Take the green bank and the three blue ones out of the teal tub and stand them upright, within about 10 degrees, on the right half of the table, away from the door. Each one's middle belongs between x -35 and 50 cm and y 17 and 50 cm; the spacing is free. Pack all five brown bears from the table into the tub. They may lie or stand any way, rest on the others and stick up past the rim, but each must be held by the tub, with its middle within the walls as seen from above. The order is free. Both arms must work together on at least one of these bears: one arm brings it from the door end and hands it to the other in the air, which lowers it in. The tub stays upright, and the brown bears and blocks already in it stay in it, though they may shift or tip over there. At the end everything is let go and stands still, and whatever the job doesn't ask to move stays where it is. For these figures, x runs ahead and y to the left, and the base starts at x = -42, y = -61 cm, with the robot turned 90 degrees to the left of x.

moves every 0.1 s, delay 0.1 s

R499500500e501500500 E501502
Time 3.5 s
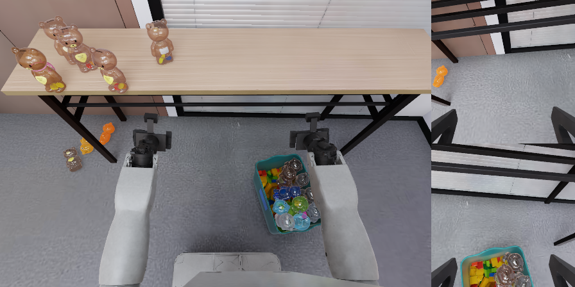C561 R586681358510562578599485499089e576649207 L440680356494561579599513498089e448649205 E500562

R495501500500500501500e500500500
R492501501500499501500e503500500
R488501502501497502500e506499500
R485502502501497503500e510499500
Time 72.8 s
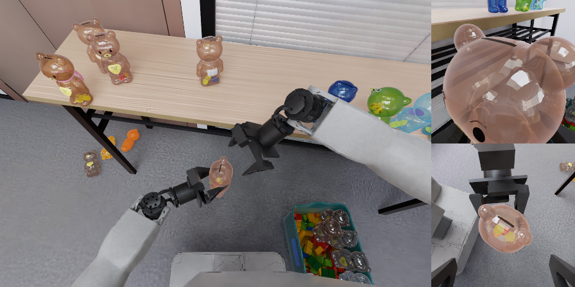C562 R513635310440576476464501593090e636607264 L505660307590509543543498410057e415638184 E500562

R501500502
hold
hold
hold
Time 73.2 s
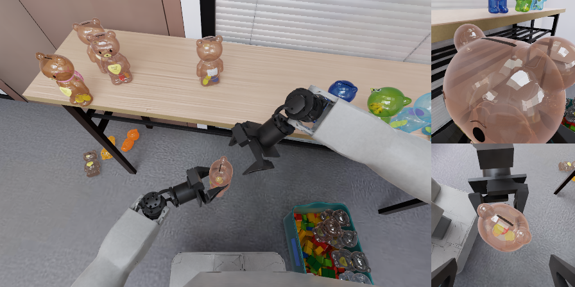C562 R513635311440576476464500593090e636607264 L505660307590509543543499410057e415638184 E500562

hold
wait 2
R492513498
R483526495
R477533490
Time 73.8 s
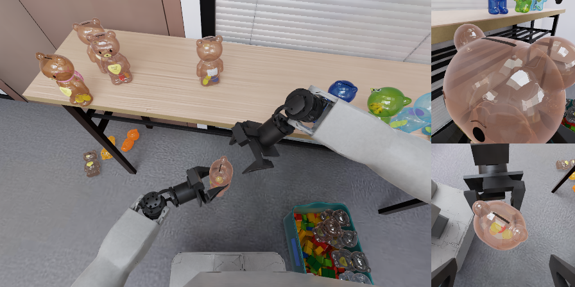C562 R514635312440577478465499594090e636607264 L505659307590509543543499410057e415638184 E500562

R471534483
R475527487
R480522492
R489512496
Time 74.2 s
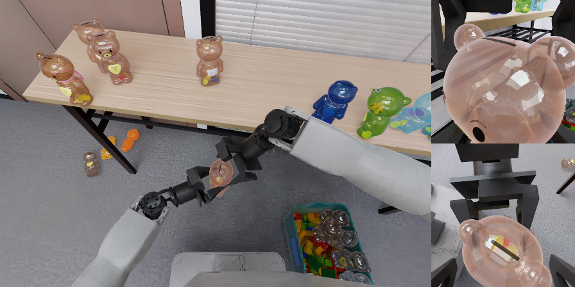C562 R504649307440577477465500594090e630614264 L505659307590509543543499410057e415638184 E500562

R496504498
R498501498500500500491
R498501498500500500491
R499501499500500500482
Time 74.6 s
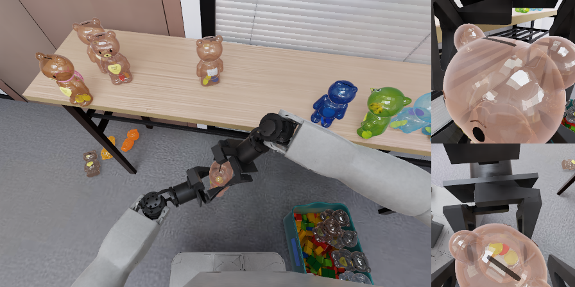C562 R502651307440577477465500594083e628615264 L505659307590509543543499410057e415638184 E500562

R499501499500500500482
R499501499500500500482
R499501499500500500482
R500501499500500500491
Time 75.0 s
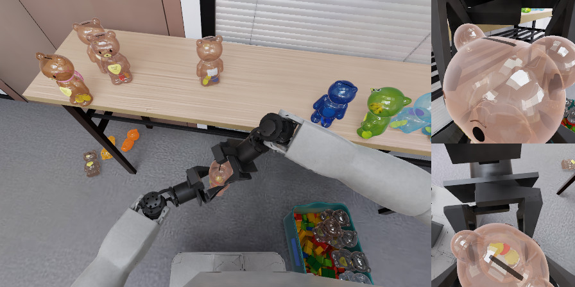C562 R502651307440577478465500594073e628615264 L505659308589509544544499410057e415638184 E500562

R500502499500500500491
R500502499500500500491
hold
L500501499500500500534
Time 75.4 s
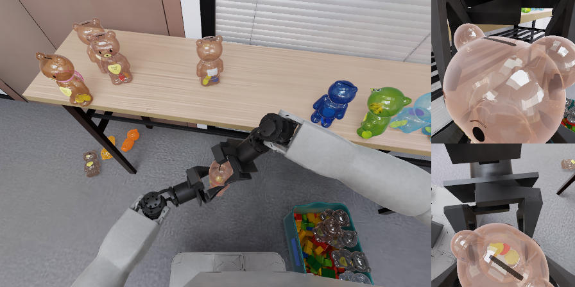C562 R502651307440577478465500594073e628616264 L505659308590509544544499410057e415638184 E500562

L500501500500500500534
L499501500500500500524
L499502501500500500506
L499502500
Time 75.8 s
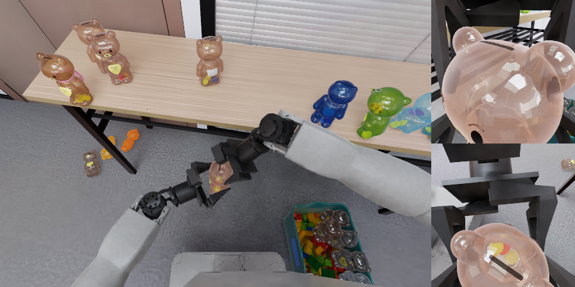C562 R502651307440577478465500594073e628616264 L505659307590509543543499410089e415638184 E500562

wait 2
L486501494
L473499487
R511508499499503498490 L461496484499497501500
R523516498499506496490 L460495481499495501500
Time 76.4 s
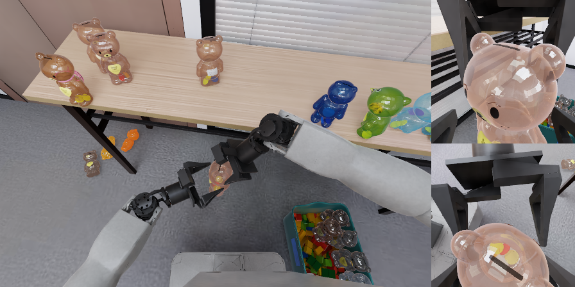C562 R502651307440577478465499594073e629615263 L498657306589508544544500410089e412635181 E500562

R541529494498511493490e530490476 L472479495499487500500
R554537494497514491490e537486469 L482468510499480500500
R563541493497515490490 L494455519500475499500
R564543491497516490490 L498451524500473499500
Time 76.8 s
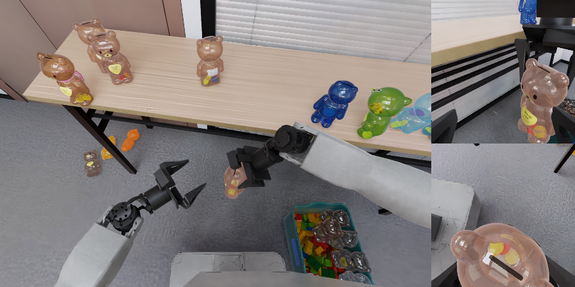C562 R517661307444582487480502598073e638612254 L485646308577509563564500423089e410630171 E500562

R563543488497517490490 L500453526500474498500
R563543488496517490490 L499457529500476499500
R562543488496516490490e525482470 L500462535500479499500
R562543488496516490490e522481474 L501464540502480499500
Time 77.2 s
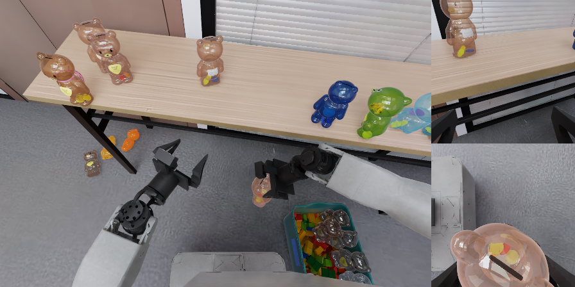C562 R541677304453588497505506600073e650607240 L484629319549511587587500451089e426637169 E500562

R565542491497516489490 L502470543502484499500
R565542490497517489490 L505477542501487499500
R563543489497517490490 L505482544501490499500
R562543487496516491490 L505490545501492499500
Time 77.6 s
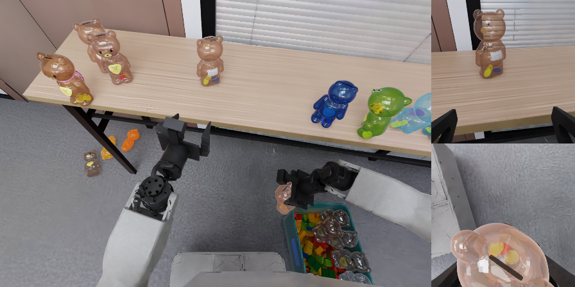C562 R565693302465594505529506596073e656601231 L484619336529509595596500471089e442646183 E500562

R561546487496516491490 L507494546501494499500
R560547489497516490490e504497490 L508497547501495500500
R554552489497514491490e499504495 L508499548500496500500
R549553491497512492490 L508500549500496500500
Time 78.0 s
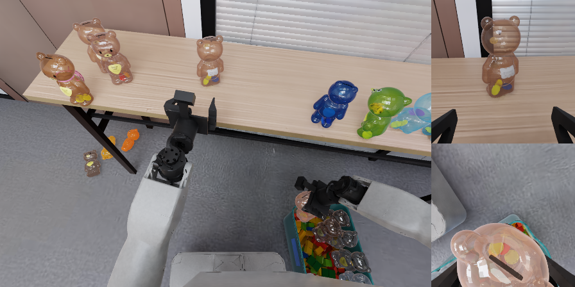C562 R589711298480598507550504586073e658600224 L486618354521509597598499479089e451650201 E500562

R542557500499511493490 L507499540501497500500
R530562497499510495490 L507499531
R517566493498507498490 L503500515e511501514
R511567491498505499490 L501500505e508501504
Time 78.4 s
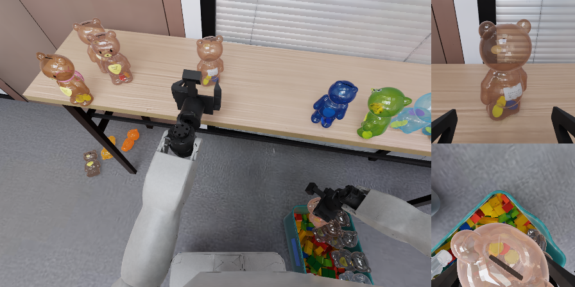C562 R607730300491599509562499578073e655605224 L489618367518509598598499482089e457651215 E500562

R505562495499503499490 L502502500
R502558499e468532515 L501503499
R500553502e467530518 L501503499
R500548506 L501503499
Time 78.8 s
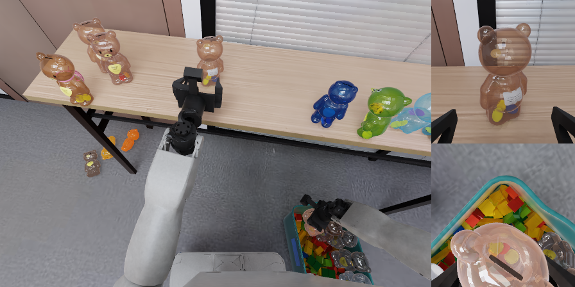C562 R611759292492600505566501576073e642620226 L489617369517508598599500483089e458651216 E500562

R497533516 L500502500
R496524514
R496512509
R499504506
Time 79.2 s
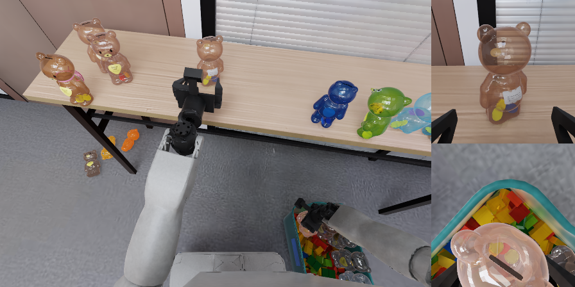C562 R609772294492599507566500575073e631629230 L489617369517508598599500483089e458651216 E500562

R503500505
R503499505
R502499506
R502499506
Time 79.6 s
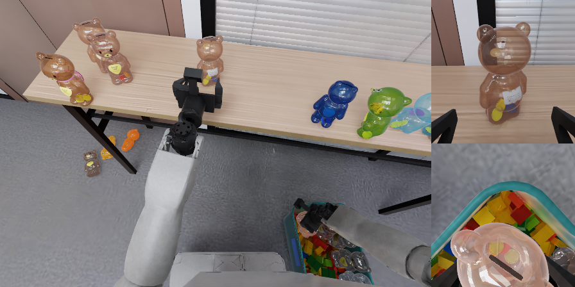C562 R609773294492599507566500575073e630629230 L489617369517508598599500483089e458651216 E500562

R501499505
R501500503
hold
hold
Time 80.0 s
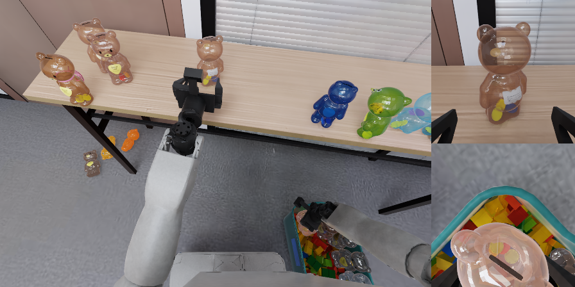C562 R609772295492599507566500575073e630629231 L489617369517508598599500483089e458651216 E500562

R500504500
R500507500
R500507500
R497507500
R495508500
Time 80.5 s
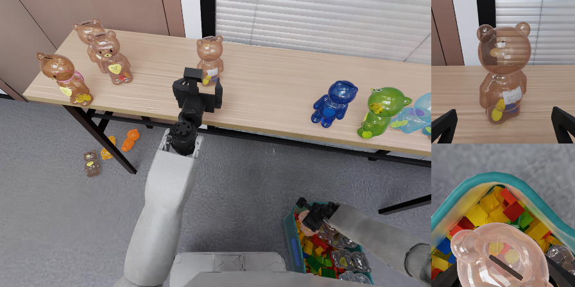C562 R612774295493599507566500575073e629630231 L489617369517508598599500483089e458651216 E500562

R495507501
R496508500
R497508500
R497507500
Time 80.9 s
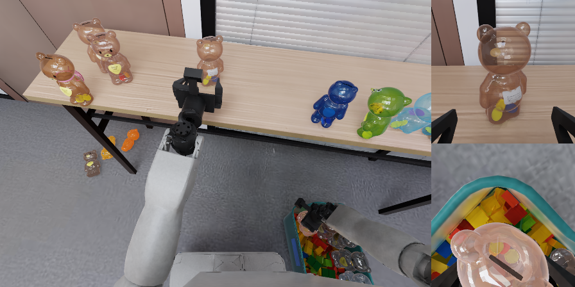C562 R611776295492599507566500575073e626631232 L489617369517508598599500483089e458651216 E500562

R497508499
R498510497
R500500500
R500500500500500500490
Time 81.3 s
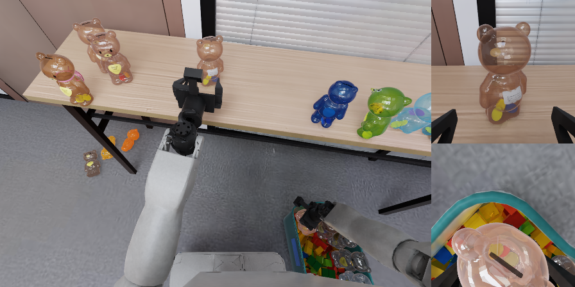C562 R610777297491599508566500575072e624632234 L489617369517508598599500483089e458651216 E500562

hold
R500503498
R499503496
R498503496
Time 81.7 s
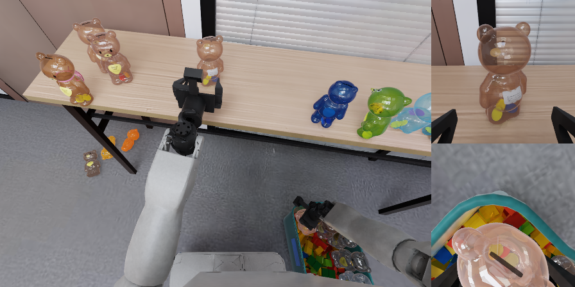C562 R610777297491599508566500575072e624632234 L489617369517508598599500483089e459651216 E500562

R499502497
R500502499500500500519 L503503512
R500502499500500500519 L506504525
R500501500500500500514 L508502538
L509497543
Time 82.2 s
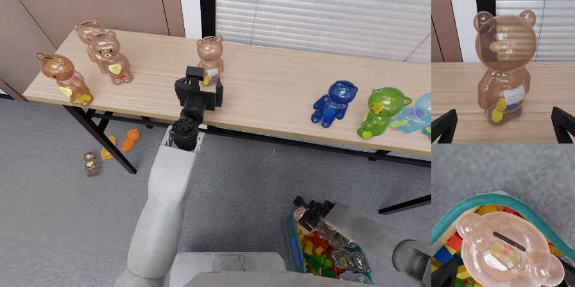C562 R610777298491599508566500575089e625632234 L490620375517510598599500483089e460651220 E500562

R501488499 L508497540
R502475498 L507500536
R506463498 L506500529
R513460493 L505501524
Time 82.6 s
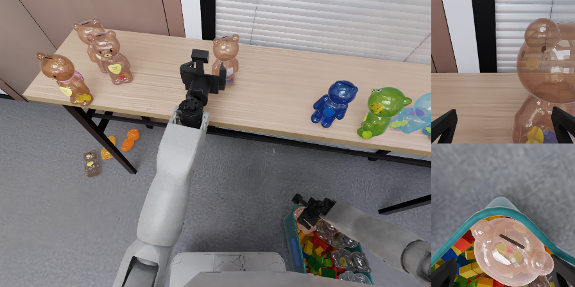C562 R607770299490599509565500576090e630628232 L492620390517509598599500483089e463649234 E500562

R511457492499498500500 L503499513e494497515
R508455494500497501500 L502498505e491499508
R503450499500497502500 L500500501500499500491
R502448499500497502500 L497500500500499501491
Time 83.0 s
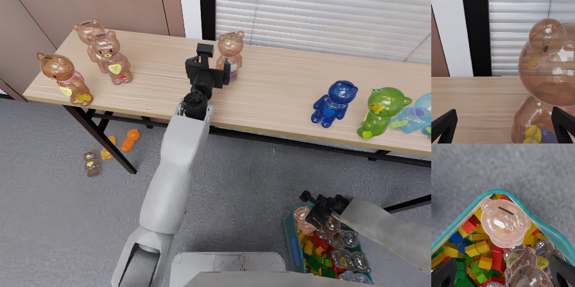C562 R609752298489599509563500577090e645617228 L495620394518509598598499482087e462647239 E500562

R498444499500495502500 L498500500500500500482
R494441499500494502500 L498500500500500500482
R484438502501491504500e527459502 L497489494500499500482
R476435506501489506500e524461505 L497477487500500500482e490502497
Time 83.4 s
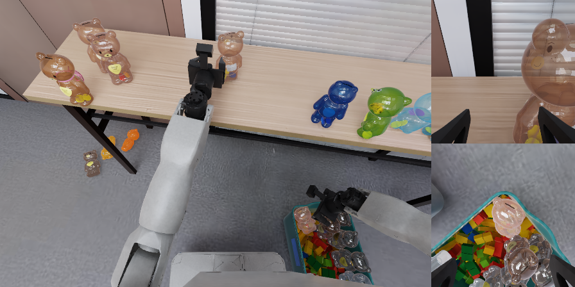C562 R606730297484598508557503582090e656603225 L495620394517509598599499483061e461647239 E500562

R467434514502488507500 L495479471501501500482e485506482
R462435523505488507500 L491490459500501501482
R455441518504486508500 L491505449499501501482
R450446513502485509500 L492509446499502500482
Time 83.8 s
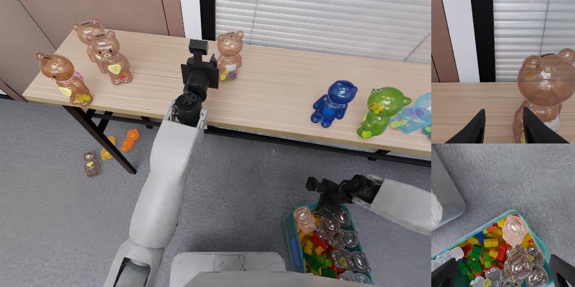C562 R592705300473596505542507590090e662591227 L492610382518507598598499482032e457649232 E500562

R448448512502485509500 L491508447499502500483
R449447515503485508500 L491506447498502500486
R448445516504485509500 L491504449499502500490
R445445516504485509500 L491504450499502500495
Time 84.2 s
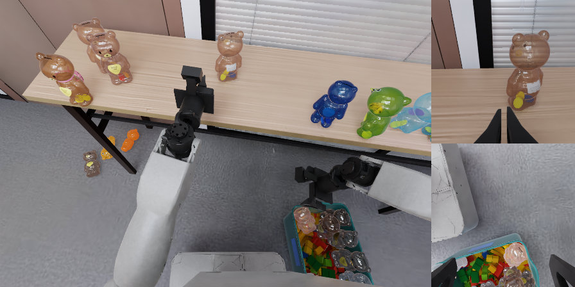C562 R572684303461592499521510597090e662589233 L489611362520508598598499480003e451651212 E500562

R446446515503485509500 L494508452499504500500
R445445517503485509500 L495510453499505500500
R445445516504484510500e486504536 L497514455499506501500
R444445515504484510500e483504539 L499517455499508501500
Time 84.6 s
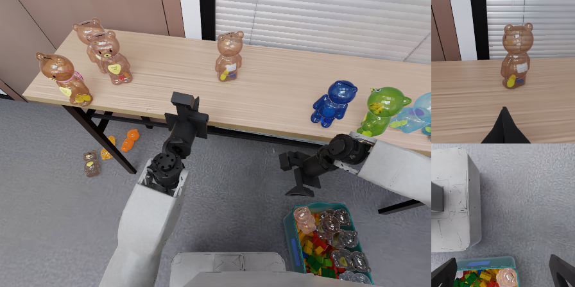C562 R552664307451587492499509600090e658591243 L487613343525508596597499475000e444649194 E500562

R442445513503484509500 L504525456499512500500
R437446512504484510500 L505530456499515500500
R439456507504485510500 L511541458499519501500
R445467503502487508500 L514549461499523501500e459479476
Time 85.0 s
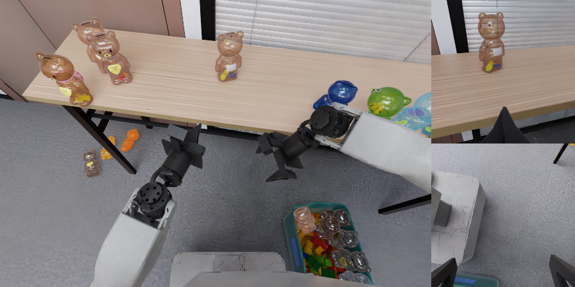C562 R530644311443581483477504597090e650594258 L490620326543506590590499457000e431642178 E500562

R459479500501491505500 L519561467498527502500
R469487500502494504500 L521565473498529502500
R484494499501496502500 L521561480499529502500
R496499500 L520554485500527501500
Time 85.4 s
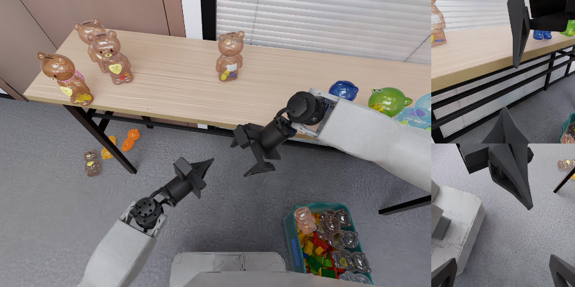C562 R514636310439576478466500594090e641598267 L498641313572508569570499428000e417636175 E500562

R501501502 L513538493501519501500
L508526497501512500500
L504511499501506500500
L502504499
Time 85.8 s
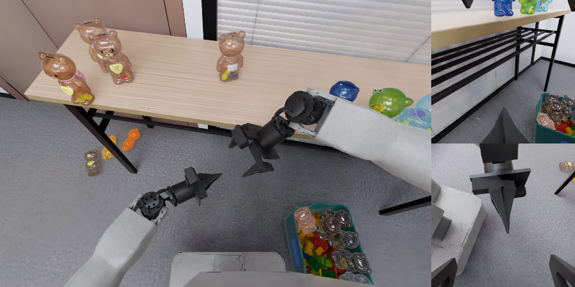C562 R514634309439576477464500593090e641597268 L505657307589509545545500411000e412635185 E500562

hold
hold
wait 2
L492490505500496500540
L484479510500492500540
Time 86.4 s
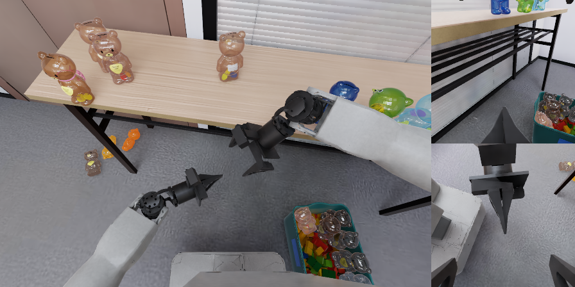C562 R514634309440576477464500593090e641597268 L505657307589509544544500410005e411635185 E500562

L472465515500488499540
L466460516499485500540
L463454517499483500540
L463452517500483500534
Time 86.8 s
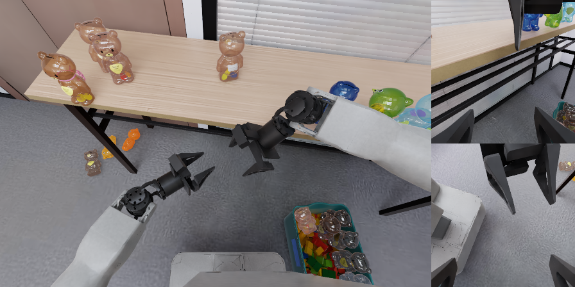C562 R514634309440576477464500593090e641597268 L492642315579509561561500421065e409633181 E500562

L467454523500483500517
L472455529499483499506
L485463534500487499500
L497470537501491499500
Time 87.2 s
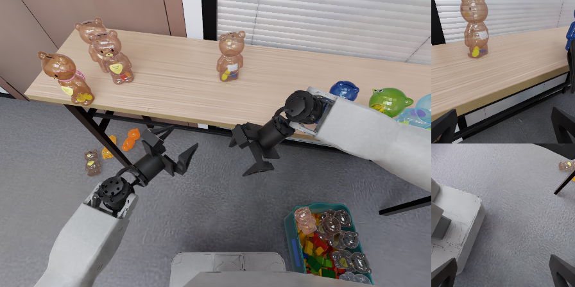C562 R514634309440576477464500593090e641597268 L478624326562510578579500438089e411633181 E500562

L505480539501493499500
L509487538501494499500e524520537
L514494537501496499500
L516496537
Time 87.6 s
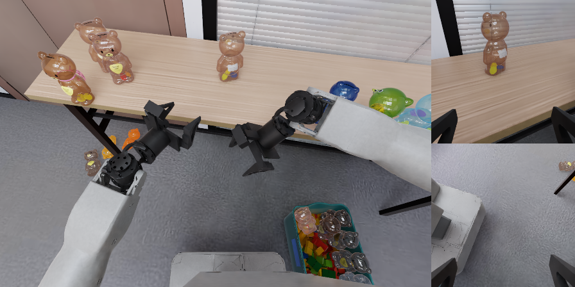C562 R514634309440576477464500593090e641597268 L480616340554509584584500446089e418640195 E500562

L519498539500498500500
L519498540
L522498541501498500500
L522499542
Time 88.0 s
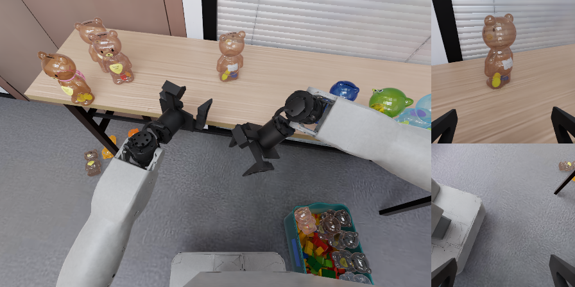C562 R514634309440576477464500593090e641597268 L487616355552509585585500448089e426644210 E500562

L523499542500498499500
L523498542
L519498534501498499500
L515499526
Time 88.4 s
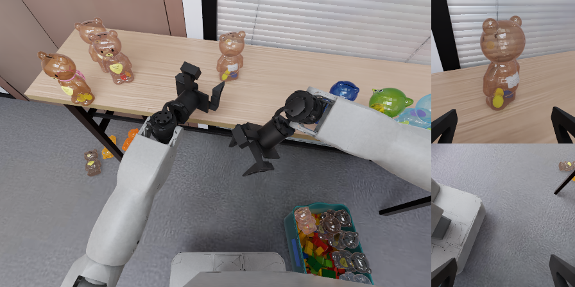C562 R514634309440576477464500593090e641597268 L496617371550509586586499450089e434645225 E500562

L507500514
L503500504
L501502500
L501502500
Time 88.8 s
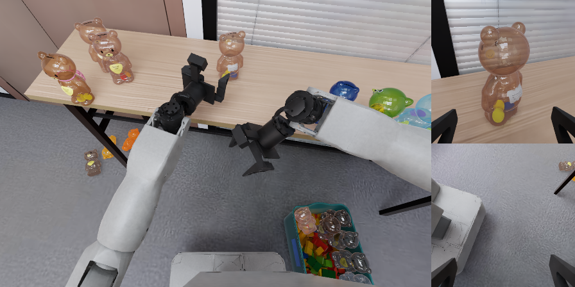C562 R514634309440576477464500593090e641597268 L499615376549508587587499451089e438645231 E500562

L500502500
L500502500
L500502500
hold
L500502500
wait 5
L507502511
L514504523
L520503533
L522496537
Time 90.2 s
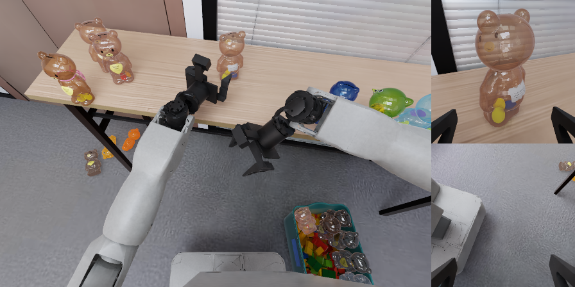C562 R514634309440576477464500593090e641597268 L502620381549510587587499451089e441645235 E500562

L520496536
L520497533
L516499526
L513499521
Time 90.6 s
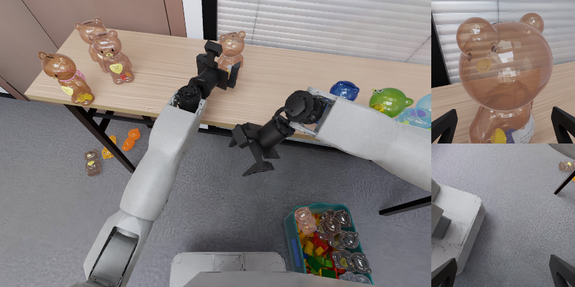C562 R514634309440576477464500593090e641597268 L509619395549509587587499451089e448642247 E500562

L507498512
L503498505
L501499501500500500491
L501499500500500500491
